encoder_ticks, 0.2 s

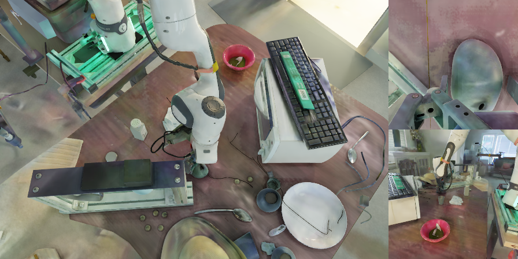R joints -1 49 -15 -107 -2 157 -7, 595 -192 15, -1 -20 -98, 3 98 -20, 76. Camera 812 -442 965, -30 34 -89, 76 65 -1
2042,2610,1883,835,2030,3839,1967,76

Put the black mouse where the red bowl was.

2043,2610,1880,834,2025,3843,1970,76
